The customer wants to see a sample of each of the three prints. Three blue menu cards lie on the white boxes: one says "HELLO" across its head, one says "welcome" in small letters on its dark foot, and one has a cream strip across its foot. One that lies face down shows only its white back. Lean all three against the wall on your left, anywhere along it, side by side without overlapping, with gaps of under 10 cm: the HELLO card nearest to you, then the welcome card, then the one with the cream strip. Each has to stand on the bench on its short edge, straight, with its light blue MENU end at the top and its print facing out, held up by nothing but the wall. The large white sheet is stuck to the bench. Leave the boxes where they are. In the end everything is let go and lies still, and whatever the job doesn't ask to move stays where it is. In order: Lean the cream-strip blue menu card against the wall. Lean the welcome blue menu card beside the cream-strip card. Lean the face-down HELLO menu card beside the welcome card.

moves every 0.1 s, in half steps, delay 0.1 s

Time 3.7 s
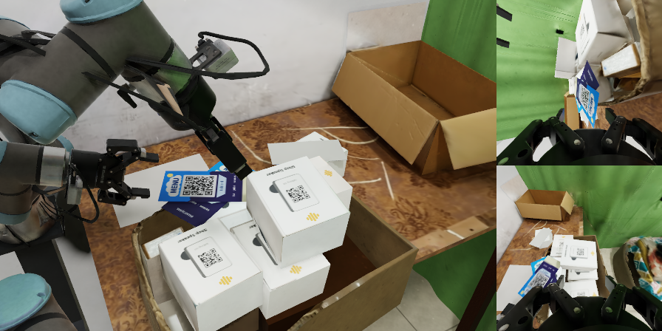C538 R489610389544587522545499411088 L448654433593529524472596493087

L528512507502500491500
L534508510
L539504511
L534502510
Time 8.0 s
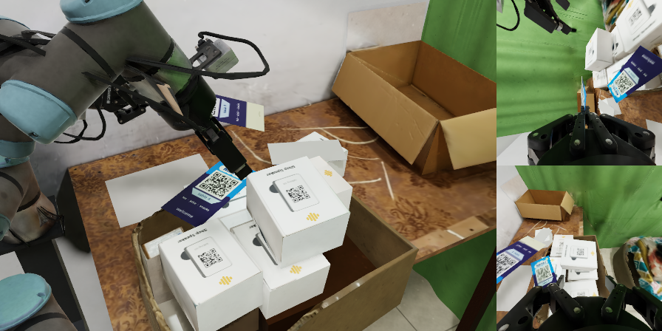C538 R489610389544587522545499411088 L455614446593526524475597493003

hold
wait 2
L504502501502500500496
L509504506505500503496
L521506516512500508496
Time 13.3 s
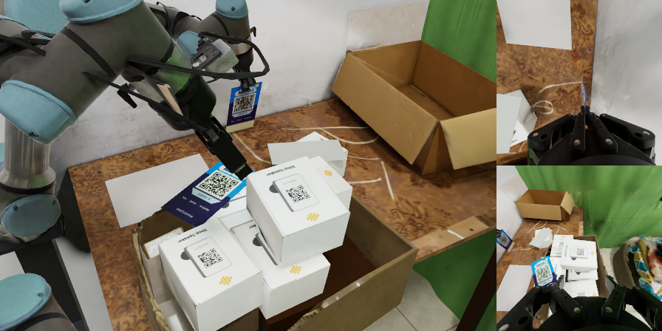C538 R489610389544587522545499411088 L491668555510592539455469584003

L500518500498500500508
L497514505498500500520
L492510512500500500520
L486504523504496501519
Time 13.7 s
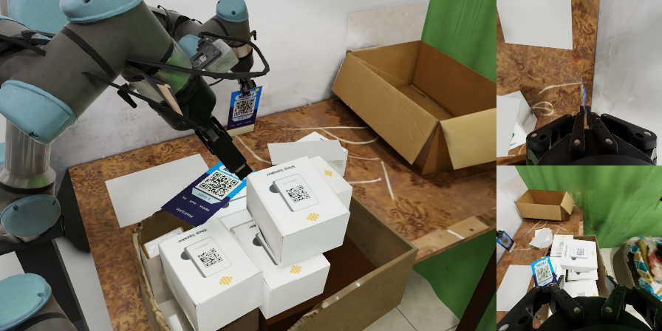C538 R489610389544587522545499411088 L491670555510592538455470584015

L482500532509494502512
L482496534511492504510
L479494539516490507500
L477492539518488509500
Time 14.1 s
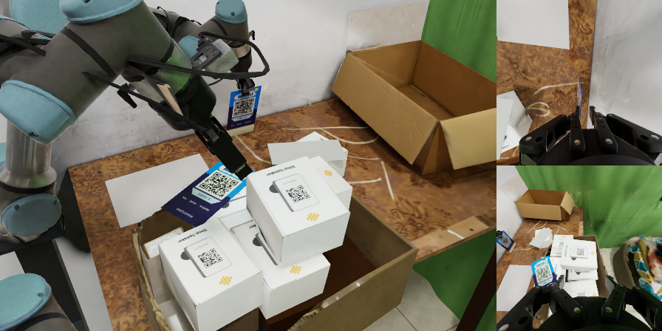C538 R489610389544587522545499411088 L489670559508591542453466582027

L477488541520486508500
L478488543522486510500
L478488545522486510500
L476490545522486510500
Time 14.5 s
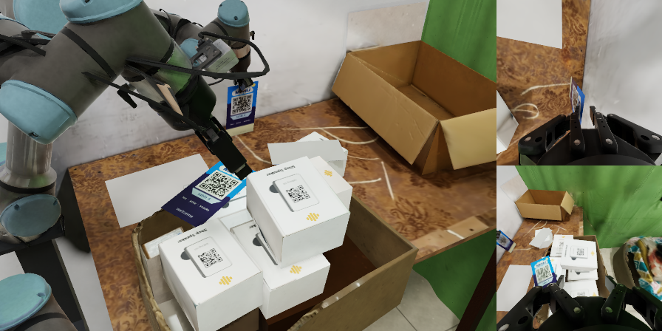C538 R489610389544587522545499411088 L486669564501587550450458576027

L476492545523484512500
L476494545523484512500
L476494545523484512500
L476496545523484514500
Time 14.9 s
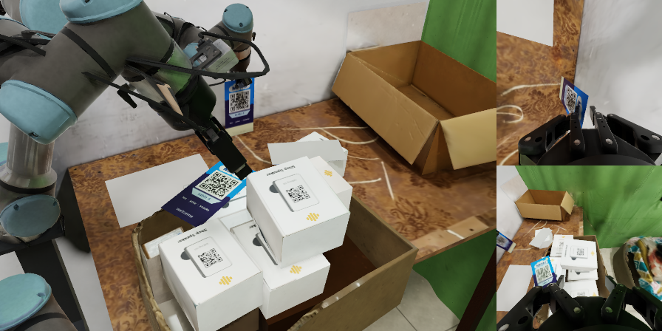C538 R489610389544587522545499411088 L483668569494582557448448568027

L476498547523484514500
L481498538518488511500
L488488523512492508500
L495478507507496505500
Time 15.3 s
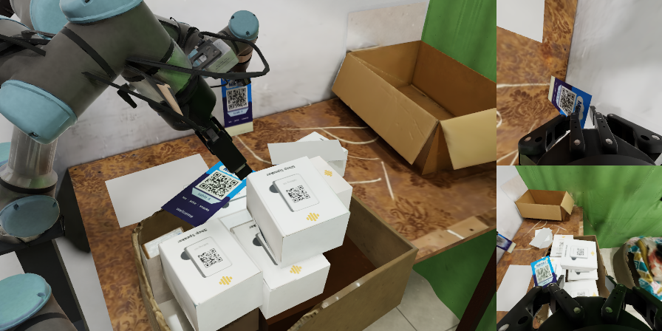C538 R489610389544587522545499411088 L480668574486576563447440560027

L502462489
L504450479
L509432470502500500516
L512418465502500500516
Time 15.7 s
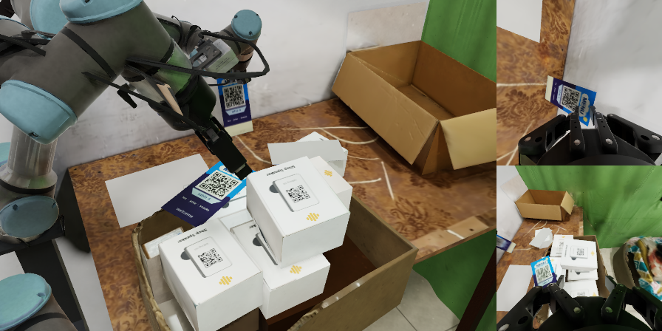C538 R489610389544587522545499411088 L480664573485575564448439559027

L515410463500500500532
L519406460500500500532
L517396458496502501537
L513388459490504500528
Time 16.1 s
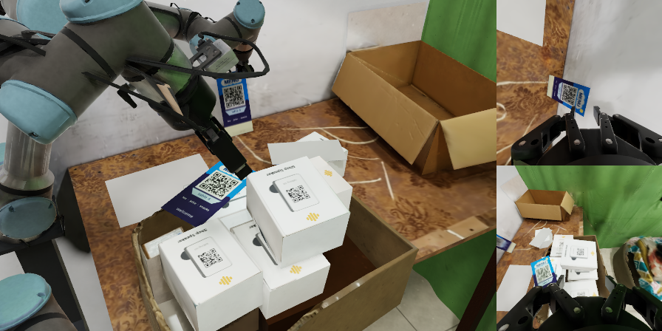C538 R489610389544587522545499411088 L482653568484575564448439559050

L502368459476508501527
L494350458464514503519
L486334458454518503518
L478324457446520504512
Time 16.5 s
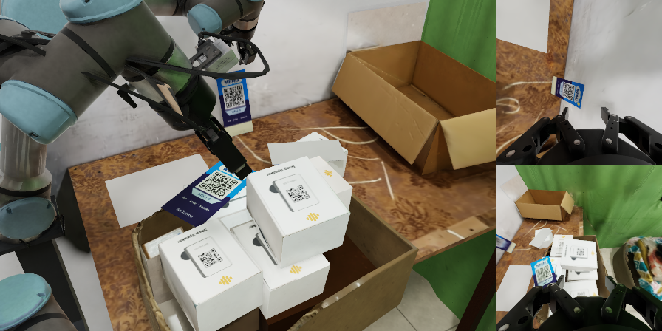C538 R489610389544587522545499411088 L483638564486581557451445567074

L479362465458516502513
L480374469460514501510
L480386471464514503507
L486416478474510501500
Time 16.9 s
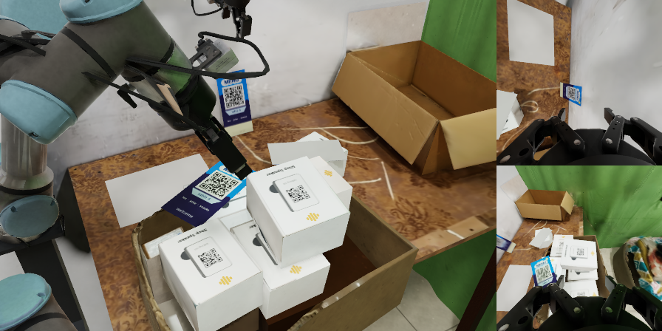C538 R489610389544587522545499411088 L481621560489590541456458580085

L489442486482508501500
L494470491490504500500
L495484497
L498494498
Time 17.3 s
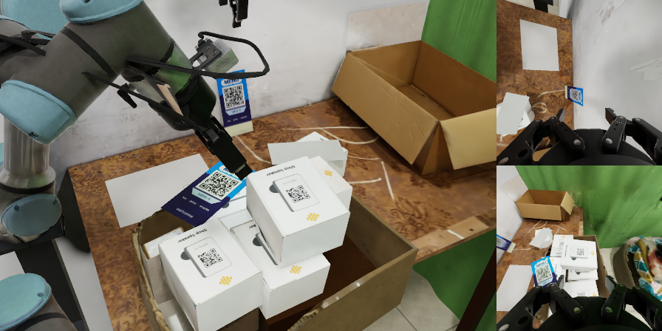C538 R489610389544587522545499411088 L480614558489593535459464584087

hold
hold
hold
hold
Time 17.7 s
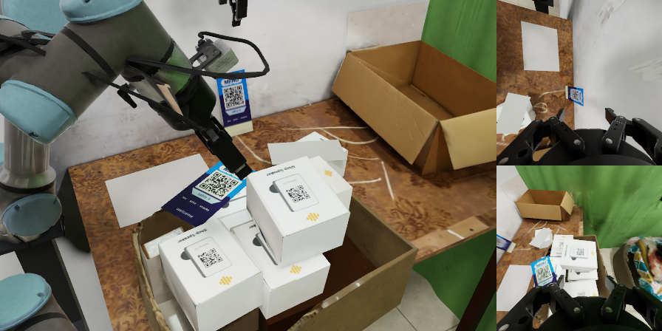C538 R489610389544587522545499411088 L480614558490593534459465584087

hold
L501508494496502503500
L503536475485510509500
L506574444468522516500
L507618405446536524500
L504654361424550531500
L496680316403558535500
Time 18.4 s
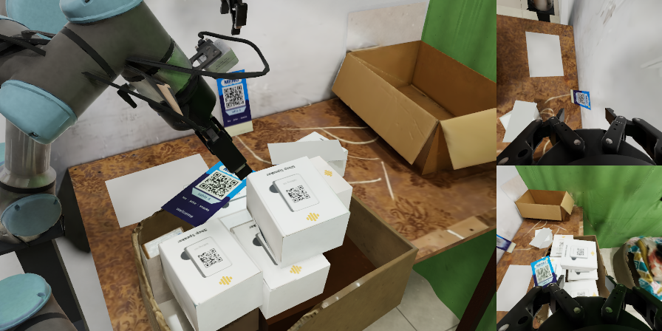C538 R489610389544587522545499411088 L480623551485597521470475592087

L493644345418548528500
L486642315405550526500
L477630289391550525500
L472622255372550522500
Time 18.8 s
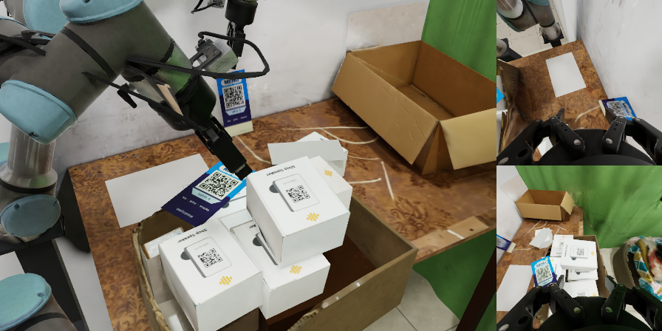C538 R489610389544587522545499411088 L479642530474596488493510599087

L476590299395538516500
L476566287386532513500
L482540284381522508500
L490520276373514506500
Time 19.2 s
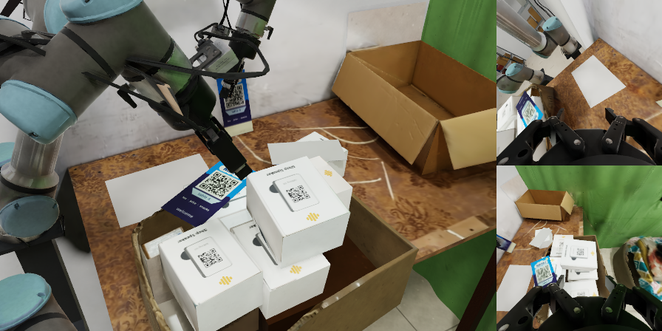C538 R489610389544587522545499411088 L476653503463578450506556583087

L503500278368504502500
L517484297376492501500
L531474327388484501500
L537470361407478501500
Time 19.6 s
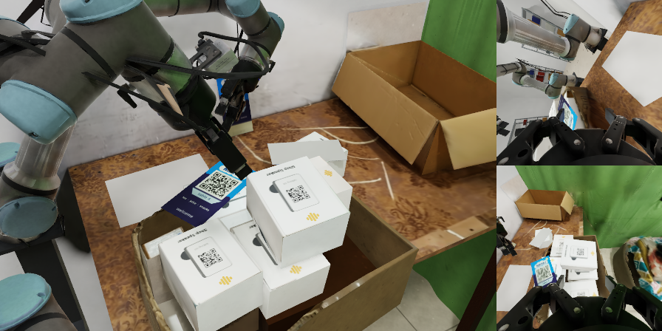C538 R489610389544587522545499411088 L476654477461542418507590543087

L539474395427478502500
L533480429449480501500
L524488455468486502500
L514494475482492501500
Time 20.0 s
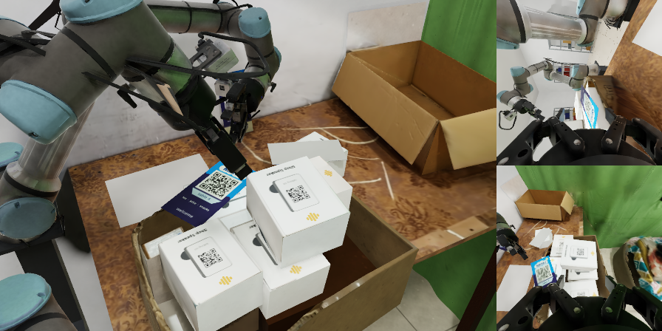C538 R489610389544587522545499411088 L481650465468516407504599515087

L508498486490496502500
L503500493
L501502496
hold
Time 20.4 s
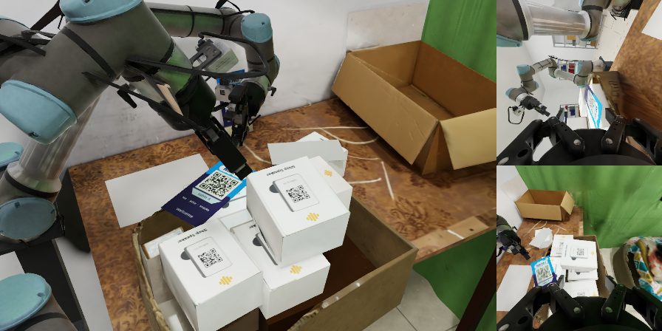C538 R489610389544587522545499411088 L481650464470512405504599512087

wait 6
L497506494
L494514489
L490522481
L487526476
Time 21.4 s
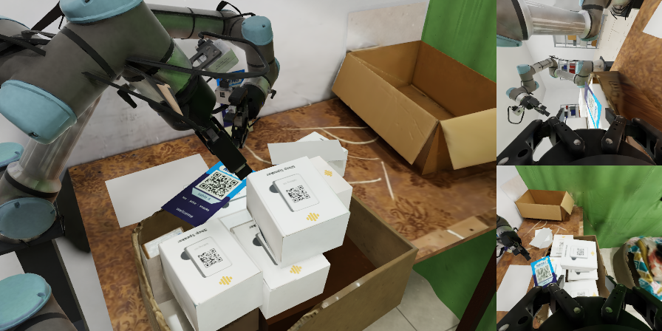C538 R489610389544587522545499411088 L481652463470511405503599511087

L489522476
L488516470
L487510466
L490504469
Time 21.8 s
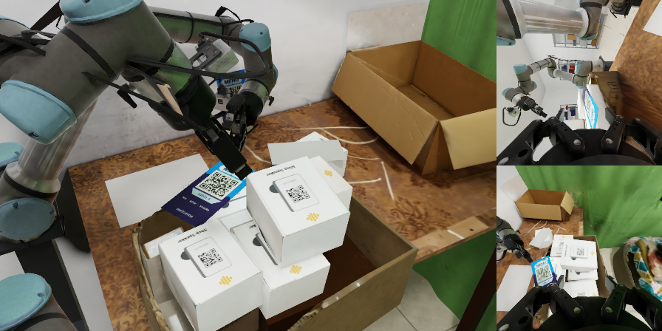C538 R489610389544587522545499411088 L480655459470511405503599511087

L487502466
L487500464
L490500469
L491500471
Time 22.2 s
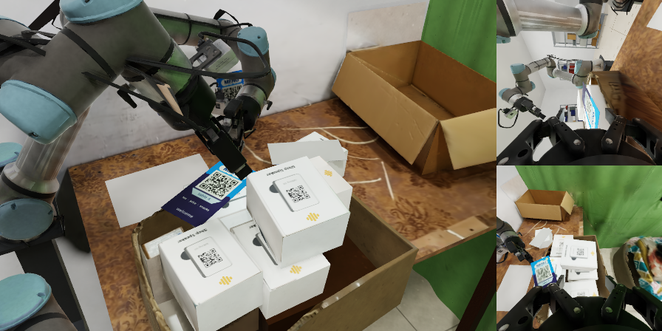C538 R489610389544587522545499411088 L478655455470511405503599511087

L491500471
L494498479502500498480
L495498485502500498480
L499496492502500498463
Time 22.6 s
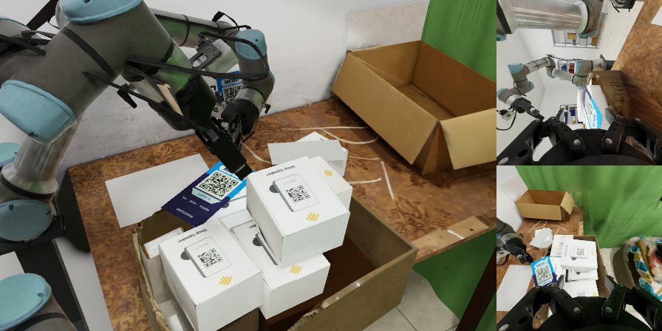C538 R489610389544587522545499411088 L477656452470512405503599511087

L499496496502500498463
L500496500500500500460
L500496502500500500464
L500498502500500500460
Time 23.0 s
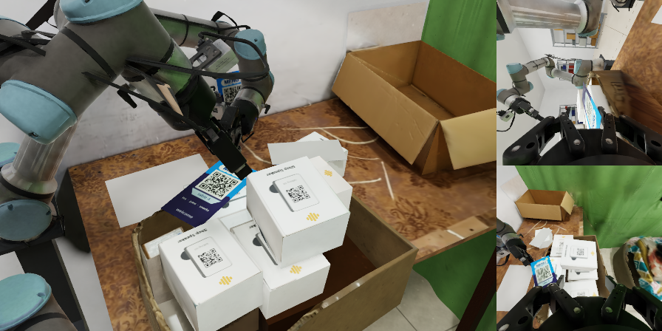C538 R489610389544587522545499411088 L477655452470512405503599511050

L500498502500500500465
L500498502500500500460
L500498502500500500464
L500500502500500500474
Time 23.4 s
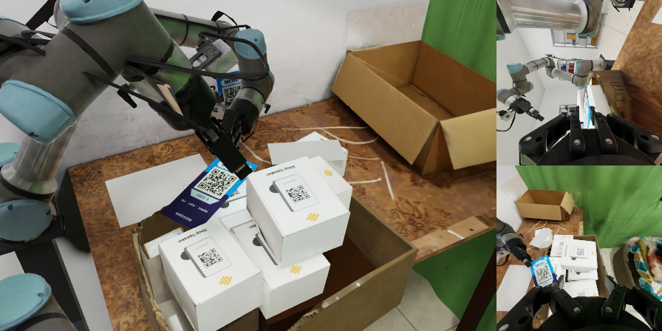C538 R489610389544587522545499411088 L477655452470512405503599511017

L500500502500500500482
L500500502500500500490
hold
hold
